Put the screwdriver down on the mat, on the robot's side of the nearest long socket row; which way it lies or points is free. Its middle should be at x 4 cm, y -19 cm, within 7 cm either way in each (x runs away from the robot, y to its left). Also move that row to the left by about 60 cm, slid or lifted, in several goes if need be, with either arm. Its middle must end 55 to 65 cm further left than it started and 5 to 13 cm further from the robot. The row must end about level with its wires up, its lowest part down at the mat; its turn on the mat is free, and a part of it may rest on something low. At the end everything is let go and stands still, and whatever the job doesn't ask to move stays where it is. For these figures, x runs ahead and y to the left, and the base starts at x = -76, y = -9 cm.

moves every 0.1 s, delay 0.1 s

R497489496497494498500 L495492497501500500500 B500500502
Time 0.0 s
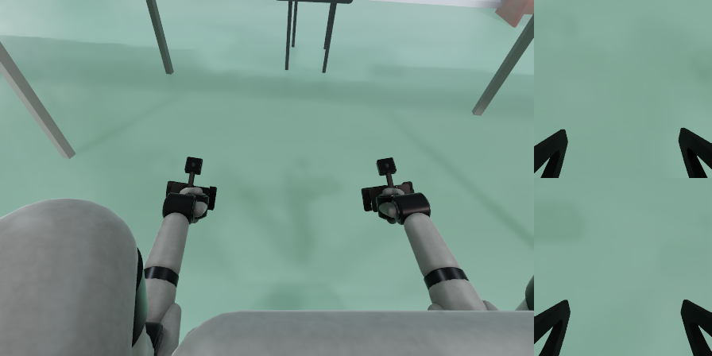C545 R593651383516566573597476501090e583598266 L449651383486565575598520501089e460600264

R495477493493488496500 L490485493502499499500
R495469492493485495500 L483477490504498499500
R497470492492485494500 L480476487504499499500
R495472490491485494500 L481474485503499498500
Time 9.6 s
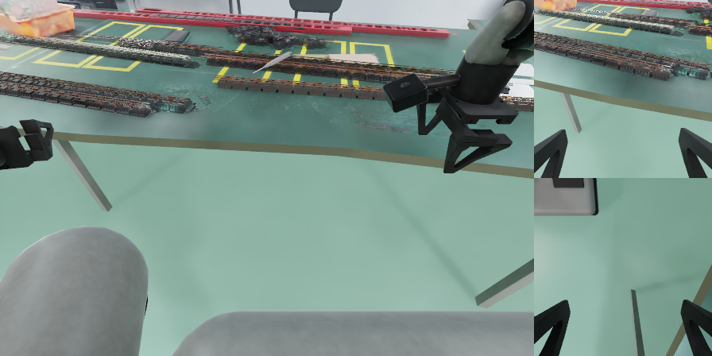C545 R572565329499600501499499600090e620506256 L394568348482526595598501519089e445597244

Re500499500 Le501499499
hold
hold
hold
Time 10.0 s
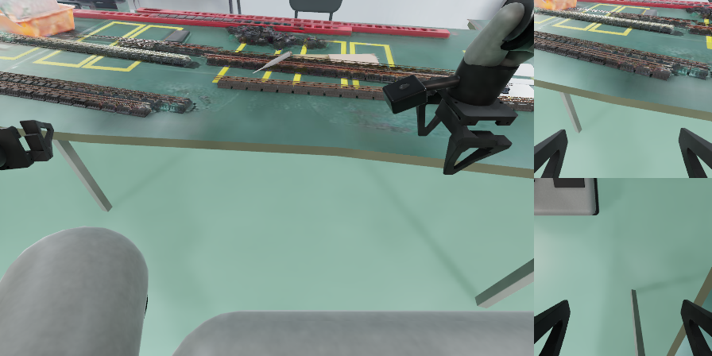C545 R572565329500600501499499600090e620506257 L394568348482526595598501519089e445597244

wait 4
B505502500
B509503500
B514505500
B517506500
B518507500
B518507500
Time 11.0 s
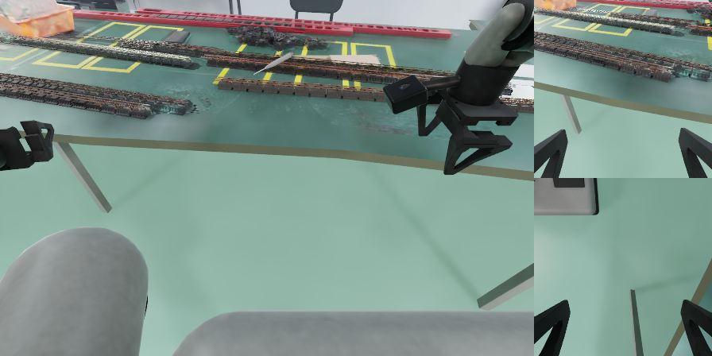C545 R572565329500600501499499600090e620506256 L394568348482526595598501519089e445597244

B518507500
B518507500
B518507500
B518507500
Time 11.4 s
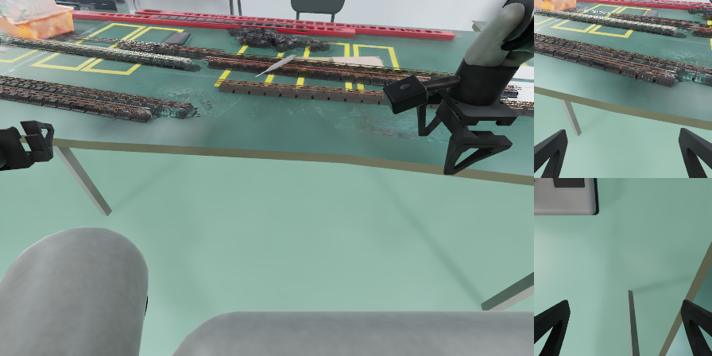C545 R572565329500600501499499600090e620506256 L394568348482526595598501519089e445597244

B518507500
B518507500
B518507500
B518507500
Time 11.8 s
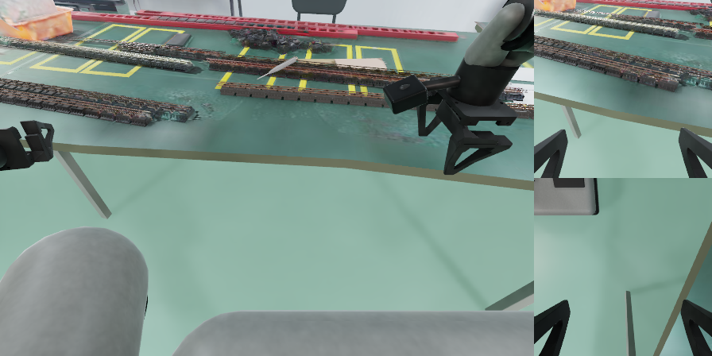C545 R572565329500600501499499600090e620506256 L394568348482526595598501519089e445597244

B518507500
B518507500
B518507500
B518507500
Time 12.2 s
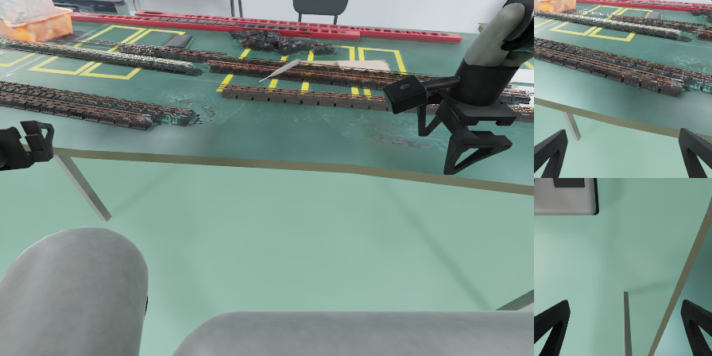C545 R572565329500600501499499600090e620506256 L394568348482526595598501519089e445597244

B518507500
B518507500
B518507500
B518507500
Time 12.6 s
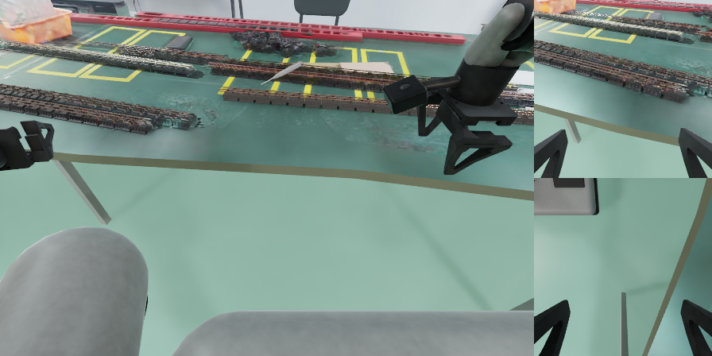C545 R572565329500600501499499600090e620506256 L394568348482526595598501519089e445597244

B518507500
B518507500
B518507500
B518507500
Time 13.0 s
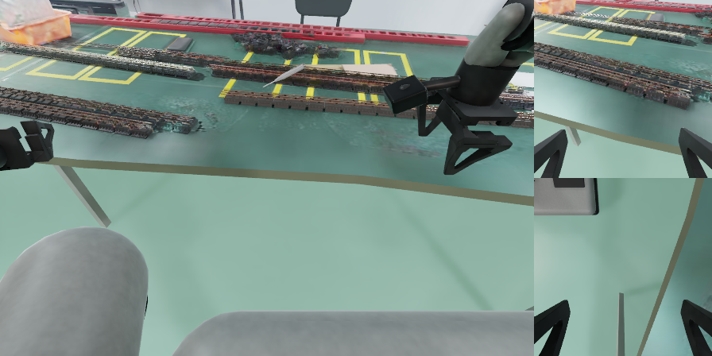C545 R572565329500600501499499600090e620506256 L394568348482526595598501519089e445597244

B518507500
B518507500
B518507500
B518507500
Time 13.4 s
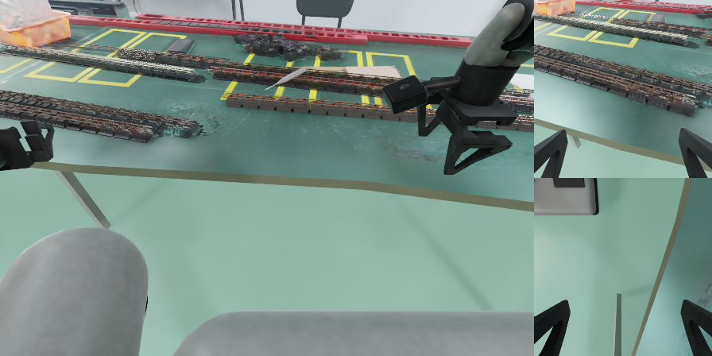C545 R572565329500600501499499600090e620506256 L394568348482526595598501519089e445597244

B518507500
B518507500
B518507500
B518507500
